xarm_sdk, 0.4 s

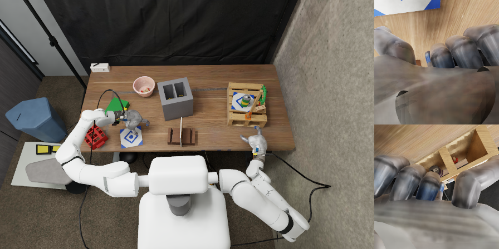R 387 -424 90, 72 44 -53, -45 88 12, 95, tips -57 -118 216, -67 -232 217, -19 -163 137, 1 -167 131, 22 -172 125. L 463 253 83, -13 -7 -99, 71 -70 -4, 74, tips -51 123 215, -53 216 217, -11 152 136, 10 155 132, 31 158 127. Camera -188 -30 1350, 46 -1 -89, -4 -100 -1
right.set_servo_cartesian([387.3, -423.9, 89.6, 167.6, 56.9, -163.2])
right.set_gripper_position(850)
right.move_thumb(-57.3, -118.3, 216.2)
right.move_index(-67.4, -231.8, 217.0)
right.move_middle(-18.6, -163.2, 136.6)
right.move_ring(1.5, -167.2, 131.0)
right.move_little(21.8, -171.6, 125.3)
left.set_servo_cartesian([462.7, 252.7, 82.5, -177.7, 8.0, 45.8])
left.set_gripper_position(652)
left.move_thumb(-51.3, 122.7, 215.4)
left.move_index(-53.3, 215.7, 217.4)
left.move_middle(-10.7, 152.1, 136.5)
left.move_ring(9.7, 154.9, 131.6)
left.move_little(30.7, 157.8, 126.5)

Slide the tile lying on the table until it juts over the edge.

right.set_servo_cartesian([387.3, -423.9, 89.7, 167.5, 56.9, -163.3])
right.move_thumb(-57.2, -118.4, 216.2)
right.move_index(-67.4, -231.9, 216.9)
right.move_ring(1.5, -167.3, 130.9)
left.set_servo_cartesian([473.1, 313.2, 57.0, -173.3, 12.3, 57.3])
left.set_gripper_position(765)
left.move_thumb(-53.0, 118.0, 214.4)
left.move_index(-56.0, 221.3, 216.0)
